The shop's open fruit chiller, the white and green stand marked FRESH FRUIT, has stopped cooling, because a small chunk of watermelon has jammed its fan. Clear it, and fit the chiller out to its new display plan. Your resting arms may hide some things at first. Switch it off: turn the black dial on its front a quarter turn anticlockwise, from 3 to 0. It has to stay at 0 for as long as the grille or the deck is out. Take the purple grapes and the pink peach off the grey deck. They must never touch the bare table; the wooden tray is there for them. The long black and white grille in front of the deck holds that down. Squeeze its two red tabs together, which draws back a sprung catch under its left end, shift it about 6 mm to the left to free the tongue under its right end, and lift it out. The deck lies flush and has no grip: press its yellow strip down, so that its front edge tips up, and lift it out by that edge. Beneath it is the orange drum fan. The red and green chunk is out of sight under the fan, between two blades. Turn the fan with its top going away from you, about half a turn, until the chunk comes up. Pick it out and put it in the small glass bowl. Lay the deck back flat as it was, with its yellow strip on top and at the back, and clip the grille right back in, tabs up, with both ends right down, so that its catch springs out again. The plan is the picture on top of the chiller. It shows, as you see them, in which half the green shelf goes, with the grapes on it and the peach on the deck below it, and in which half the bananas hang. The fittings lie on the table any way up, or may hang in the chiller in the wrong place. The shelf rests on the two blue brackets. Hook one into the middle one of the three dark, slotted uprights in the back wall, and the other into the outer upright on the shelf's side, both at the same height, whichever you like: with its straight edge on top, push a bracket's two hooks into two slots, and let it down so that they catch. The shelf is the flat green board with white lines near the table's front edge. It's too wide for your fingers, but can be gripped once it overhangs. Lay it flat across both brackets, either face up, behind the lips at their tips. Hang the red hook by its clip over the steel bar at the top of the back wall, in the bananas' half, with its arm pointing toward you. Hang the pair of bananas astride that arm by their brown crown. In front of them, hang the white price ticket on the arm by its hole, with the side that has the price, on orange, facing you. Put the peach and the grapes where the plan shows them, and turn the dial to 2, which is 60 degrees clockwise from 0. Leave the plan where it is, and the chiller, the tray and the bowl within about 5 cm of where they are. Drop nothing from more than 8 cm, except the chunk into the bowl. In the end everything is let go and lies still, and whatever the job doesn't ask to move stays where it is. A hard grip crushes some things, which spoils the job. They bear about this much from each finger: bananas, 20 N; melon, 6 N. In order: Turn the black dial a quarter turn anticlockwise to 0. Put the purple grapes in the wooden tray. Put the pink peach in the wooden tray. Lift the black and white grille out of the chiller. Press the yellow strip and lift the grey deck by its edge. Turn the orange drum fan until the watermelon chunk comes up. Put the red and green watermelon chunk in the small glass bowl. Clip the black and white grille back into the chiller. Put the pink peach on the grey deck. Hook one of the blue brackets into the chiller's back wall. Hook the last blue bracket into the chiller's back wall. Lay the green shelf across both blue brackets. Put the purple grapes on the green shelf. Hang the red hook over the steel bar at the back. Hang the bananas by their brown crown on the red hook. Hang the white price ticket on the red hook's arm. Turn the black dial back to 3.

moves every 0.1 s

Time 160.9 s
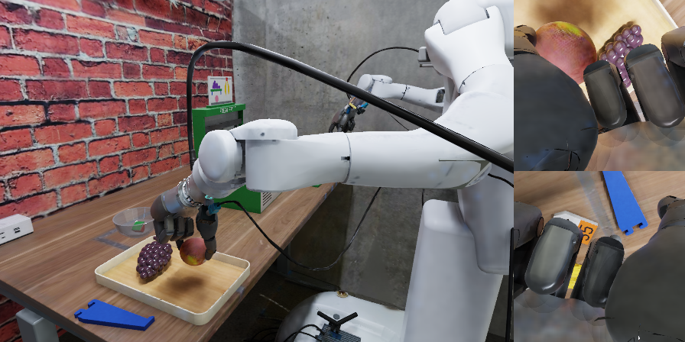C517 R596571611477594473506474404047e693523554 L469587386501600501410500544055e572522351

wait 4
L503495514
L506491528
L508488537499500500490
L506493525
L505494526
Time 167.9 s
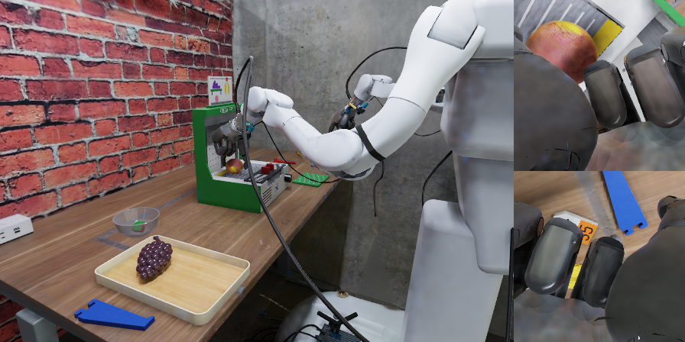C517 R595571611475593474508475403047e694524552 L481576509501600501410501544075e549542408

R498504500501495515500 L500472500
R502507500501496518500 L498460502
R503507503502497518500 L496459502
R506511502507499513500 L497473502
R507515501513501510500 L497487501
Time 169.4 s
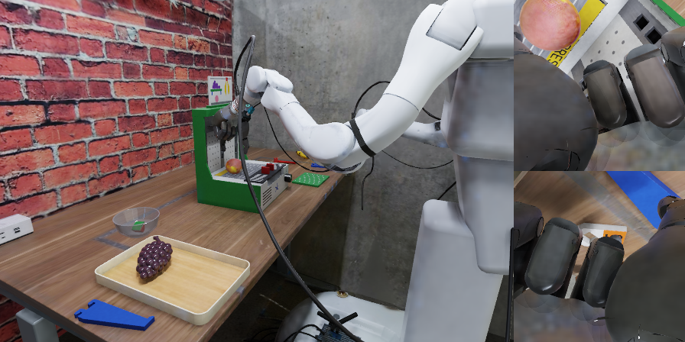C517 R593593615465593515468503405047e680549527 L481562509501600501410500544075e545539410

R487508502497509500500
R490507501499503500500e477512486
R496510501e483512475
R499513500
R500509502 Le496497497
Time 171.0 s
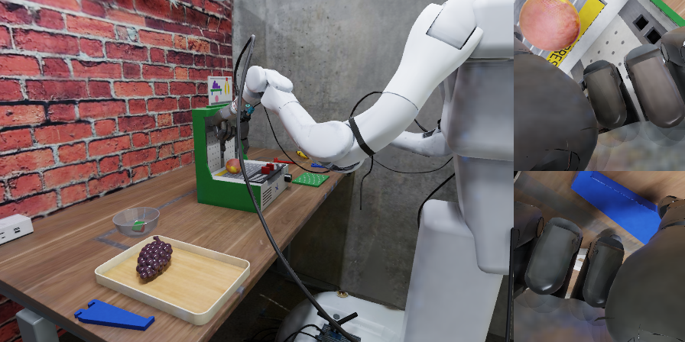C517 R590602616466593514462500407047e666555518 L480562509501600501410500544075e544538409

R500505500
R500506500e494502492
R500506499e493502491
R501504500
R501503501
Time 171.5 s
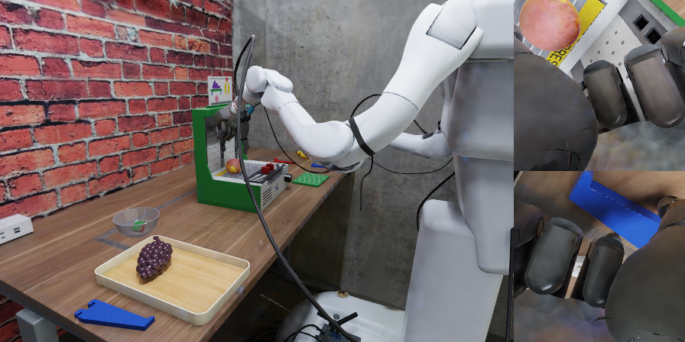C517 R590605616466593514462500407047e665556515 L480562509501600501410500544075e544538409

R501503501
R500504500
R500500500
R500500500
hold
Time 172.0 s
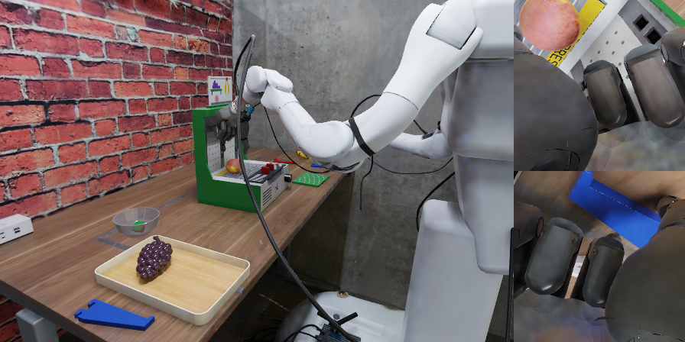C517 R590605616465593514462500407047e665556515 L480562509501600501410500544075e544538409

hold
R500500500501500500460
R500500500501500500460
R500501499500500500473
R500501499500500500473
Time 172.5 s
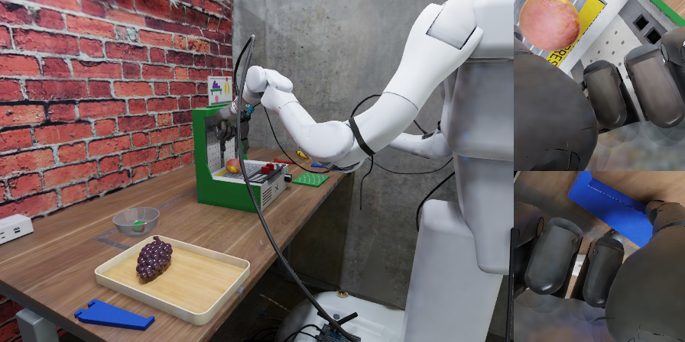C517 R590605616465593515462501408030e665556515 L480562509501600501410500544075e544538409

R500501499500500500473
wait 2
R500489500
R500478500
R499469502
R499468502
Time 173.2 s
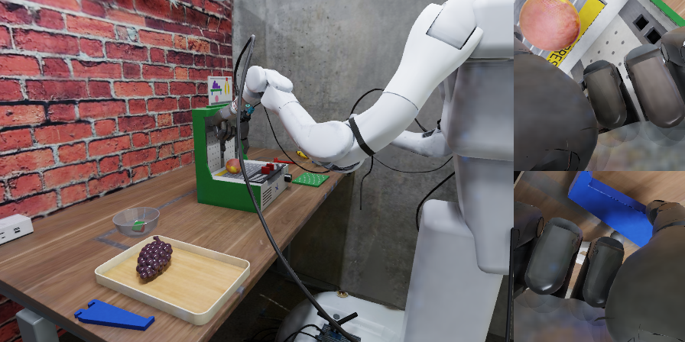C517 R590598615466593514462500408030e666555518 L480562509501600501410500544075e544538409

R498479502
R497490502
R498497501
R499497501
R499497502
R499497502
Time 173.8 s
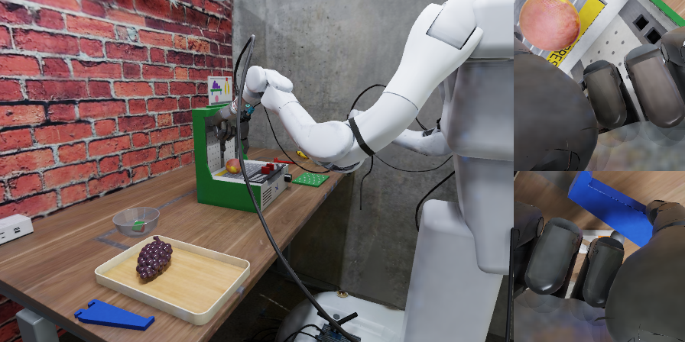C517 R590595616466593515462501407030e666555519 L480562509501600501410500544075e544538409

R499497501
R499498501
hold
hold
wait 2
R498498494493496499490 L503496499507501499500
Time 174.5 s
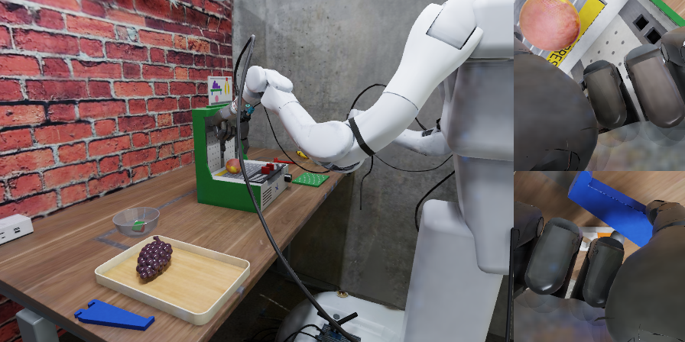C517 R590594616465593515462501408030e666555520 L480562509501600501410500544075e544538409

R495496488485493498490 L505492498514501498500
R494489490484492498490 L504494492517501497500
R493488491485492498490 L505496491517501496500
R493489489484492498490 L504496489516500496500
R493490489483492498490 L504496490516500496500
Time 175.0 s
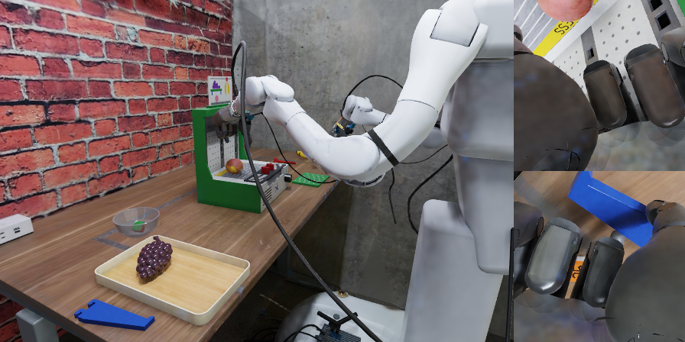C517 R586591607470593478476471407030e667549538 L484556509507594533412490546075e554544398

R494490490483493497490 L504496491516501497500
R494490490483494497490 L504497491516501497500
R496491490484493495490 L504498491517501496500
R496493486483493495490 L504498492517500496500
R496491487483494495490 L504498491516500496500
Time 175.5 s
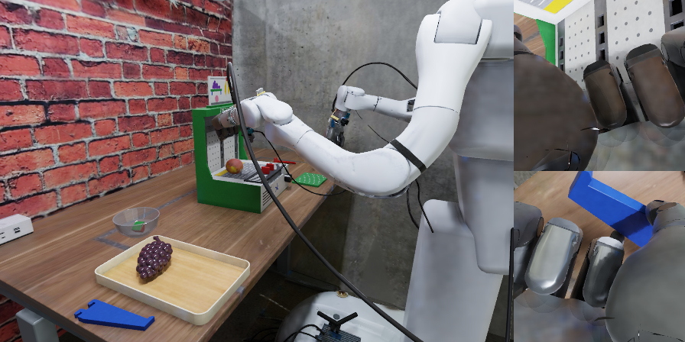C517 R583587599479582447485443419029e668531562 L486551507513579560413480544075e564548392

R495491487483495496490 L505497492516501496500
R494491486482495496490 L504498492516501496500
R494491484482495495490 L504498493517501496500
R494489485482496494490 L504498494517501496500
R493489485482497494490 L504499494516501496500
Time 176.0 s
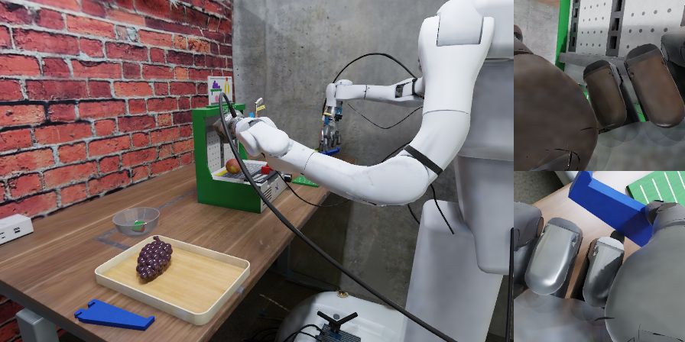C517 R580582590491561421485421441029e660515575 L489546505519556581413472540075e571550390

R493489485482498494490 L503502496509500497500e505501497
R493489483482498494490 L501505497e501499496
R492488481483499493490 L501504499
R490486480483499493490 L501503500
R488485479483500493490 L501502500
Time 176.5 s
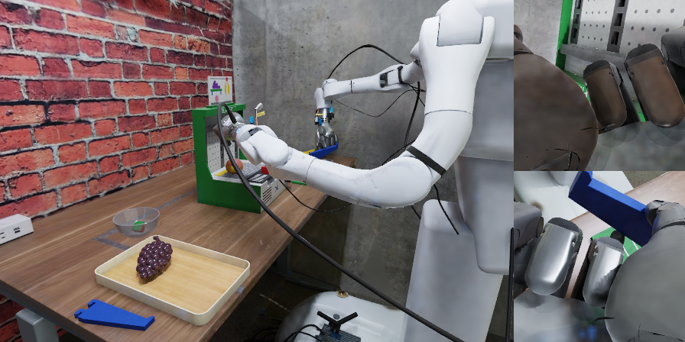C517 R576576579498532405477408469029e646501582 L489547505520551584412471538075e572550389

R487484478483502492490 L501502499
R485484476484504492490 L500502499
R483484476486505493490
R488489483491504495490
R486490482493505496490
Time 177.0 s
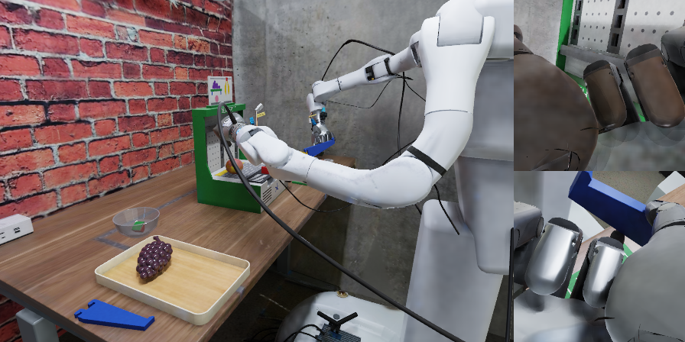C517 R569569568493509401466406494029e632493584 L489547505520551584412472538075e572550389

R482488477492507495490
R478487472491508496490e485494499
R487492484495505498490e490491500
R487493487498505498490
R479492482498508498490
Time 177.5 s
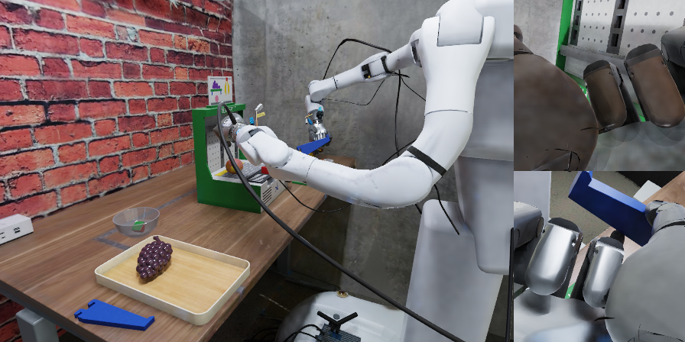C517 R560565558481500402461408508029e628491584 L489547505520551584412472538075e572550389

R473487474496509499490
R483491481497506500490
R482493482499506501490e501496501
R477493480500509501490e503496501
R472489477500510501490
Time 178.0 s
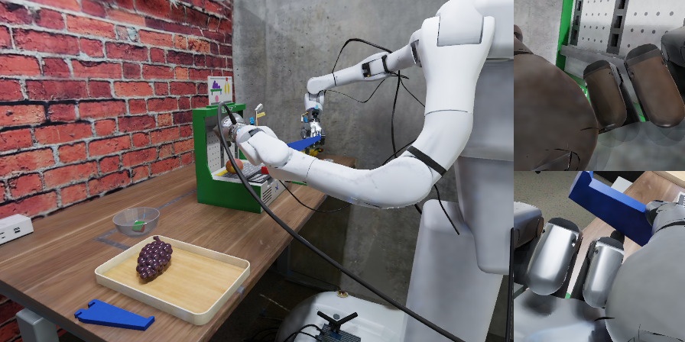C517 R548561548466499406463408515029e628490584 L489547505520551584412472538075e572550389

R482491485500506501490
R481493484500506502490
R475495482502509502490
R471491478502510503490e507492502
R482494485501506502490e504489503
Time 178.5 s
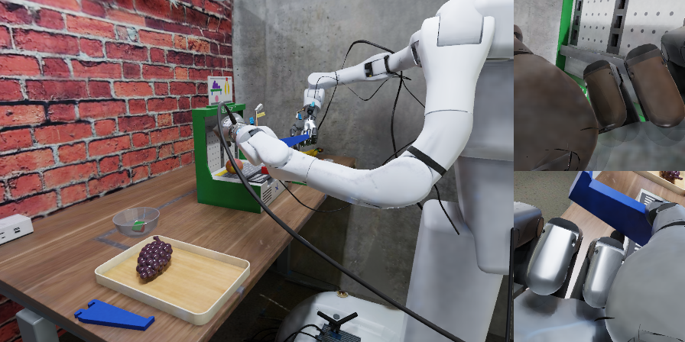C517 R536558541453500411468407517029e631491584 L489547505520551584412472538075e572550389

R482496486502506502490
R475497484504508503490
R471493479504509504490
R482496485503505502490
R481496485503505502490
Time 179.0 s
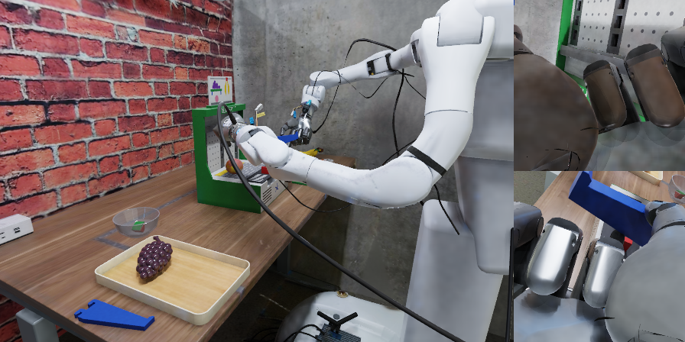C517 R525556534443502418475404515028e633488585 L489547505520551584412472538075e572550389

R473496484505507504490
R469493478505507505490
R481496483503505503490
R481497483503505503490
R474498484506506504490
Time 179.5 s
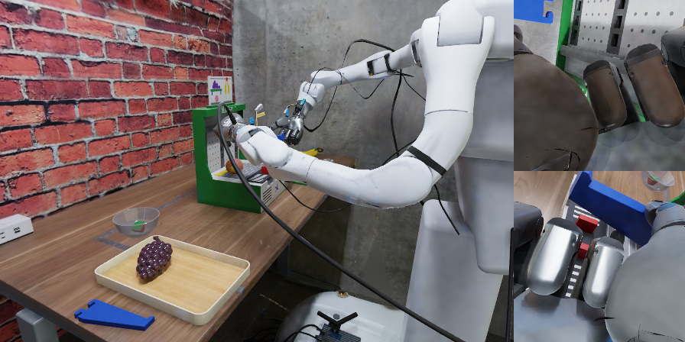C517 R511554528432506427483402508028e631489585 L489547505520551584412472538075e572550389

R469496478506506505490
R479496483504504504490
R482498490502503503490
R480500497502503502490
R479499497502502502490
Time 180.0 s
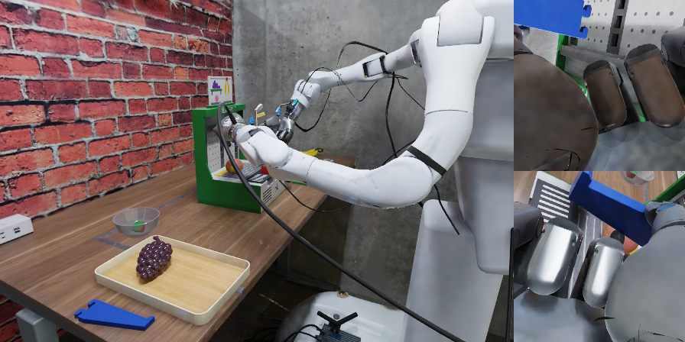C517 R499553522427507432489401502028e625491583 L489547505520551584412472538075e572550389

R484499499
R487499501
R488499504
R489498504
R491498503
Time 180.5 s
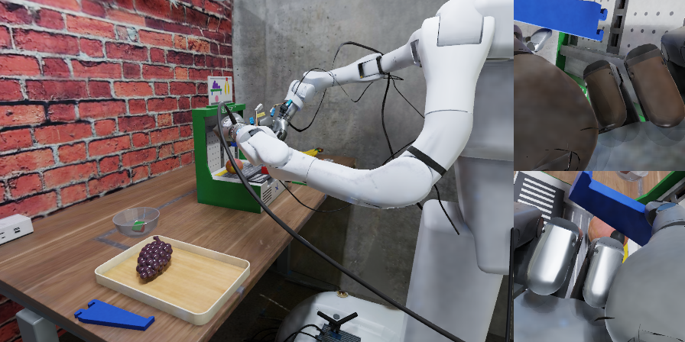C517 R494553524426507433490401501028e620492582 L489547505520551584412472538075e572550389

R491498503
R492498503
R491498503
R493498502
R496498501
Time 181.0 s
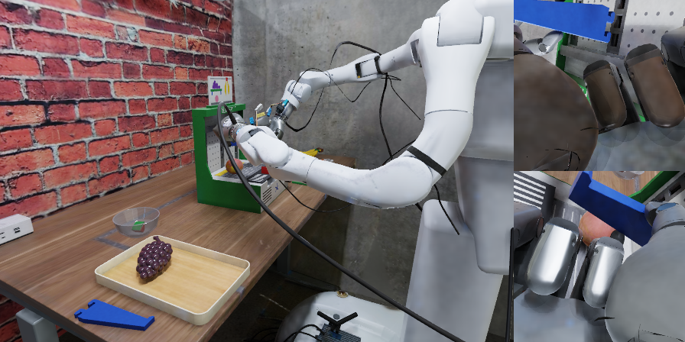C517 R491553525426507433490401501028e617492581 L489547505520551584412472538075e572550389

R498498500
R499498499
R499498499
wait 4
R498498501499501499490
R496497502499501497490
R494497503499501496490
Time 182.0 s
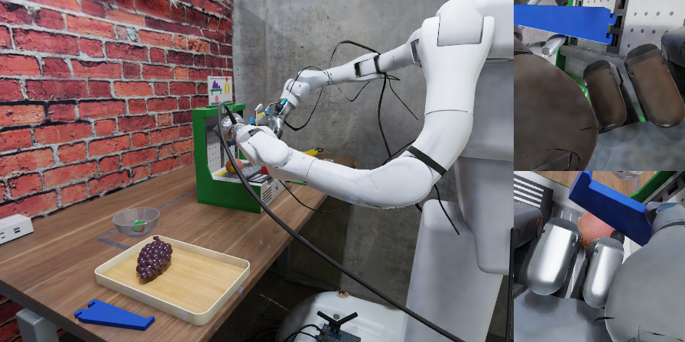C517 R490552525426507433488401502028e616491580 L489547505520551584412472538075e572550389

R493496504499501497490
R493498504
R493500504
R496501503
R496502503
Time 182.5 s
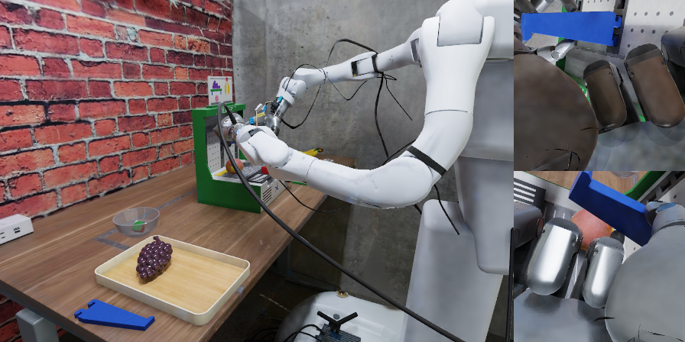C517 R487552526426509434485401503028e613490579 L489547505520551584412472538075e572550389

R494502503
R494502504
R495502503
R495503503
R496503503
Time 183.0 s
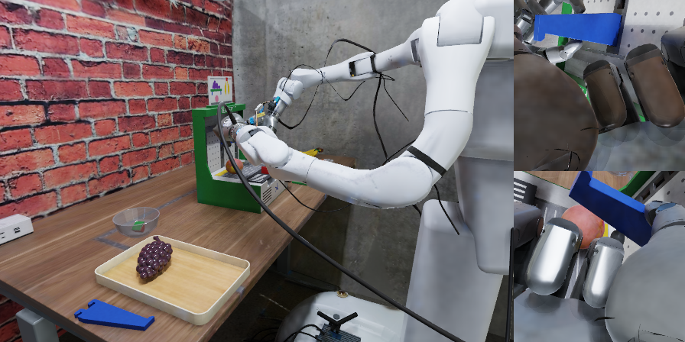C517 R484552527425508434486401504028e610490578 L489547505520551584412472538075e572550389

R499503502
R500502501
R500500500
hold
hold
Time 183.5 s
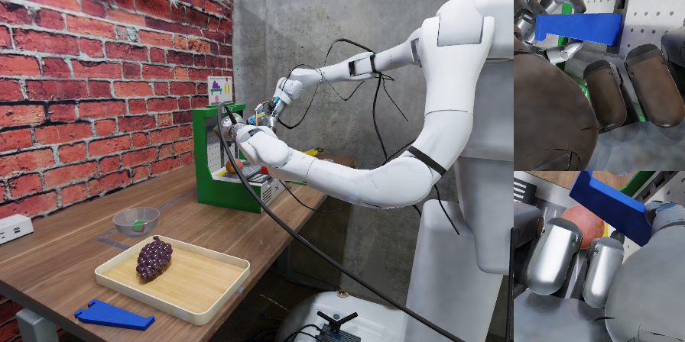C517 R484552527426509434485401503028e610490578 L489547505520551584412472538075e572550389

hold
R500501501
R500503502
R500505501
R501506501
R501507501
R502508501
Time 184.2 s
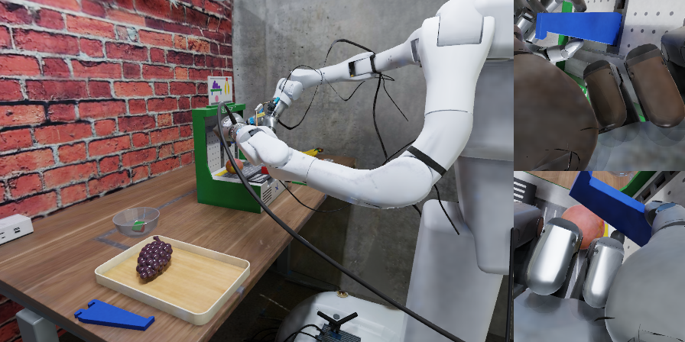C517 R484552527426508434486401504028e610491578 L489547505520551584412472538075e572550389

R502508502
R502507502
R502507502
R502507502
R502507502
R502507502
R502507502
R502507502
R502504503499498498490
R502502503499495498490
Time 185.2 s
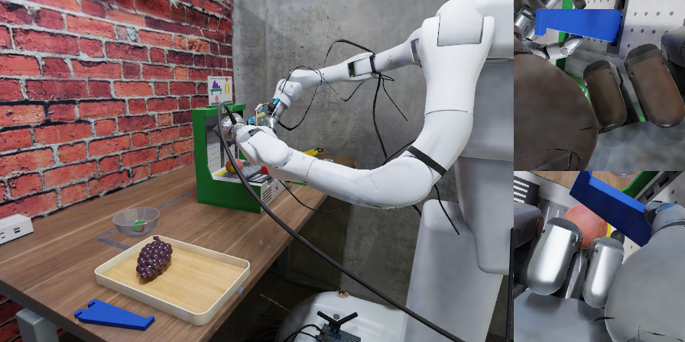C517 R484553527427508432485401504028e609491578 L489547505520551584412472538075e572550389

R500497503500494499490
R499496502500494499490
R503496499500497499490
R507498496
R509500495
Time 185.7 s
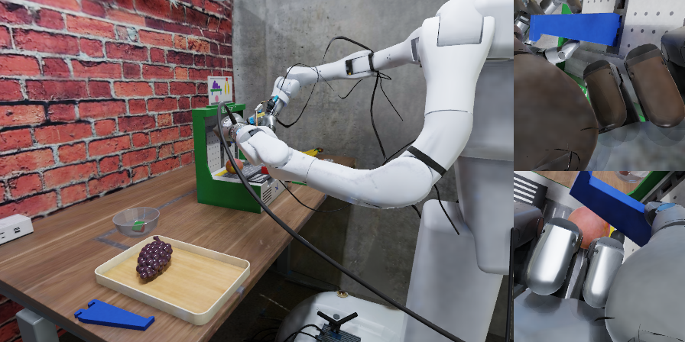C517 R485551527431509428484401503028e607489577 L489547505520551584412472538075e572550389

R506501496
R506502497
R508502496
R509501495
R508502496
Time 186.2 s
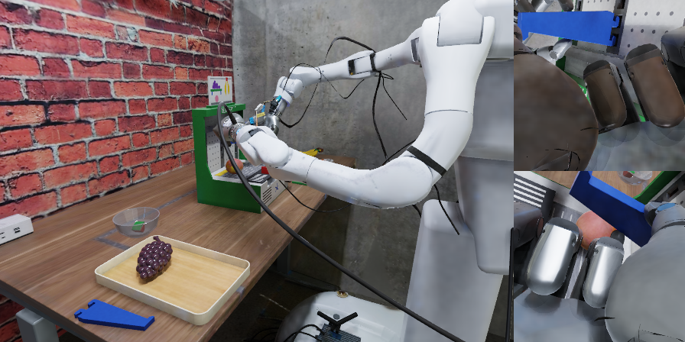C517 R488551526431509428484401503028e610489578 L489547505520551584412472538075e572550389

R505502498
R503502499
R502501499
R502501499
R501501499
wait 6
R498500501
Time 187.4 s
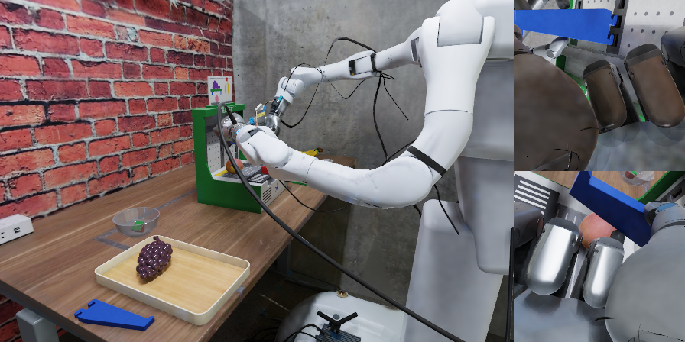C517 R489552525432509428483401503027e611489579 L489547505520551584412472538075e572550389

R496500501499499500490
R495500501499498500490
R494499502500498500490
R493498503
R492498503
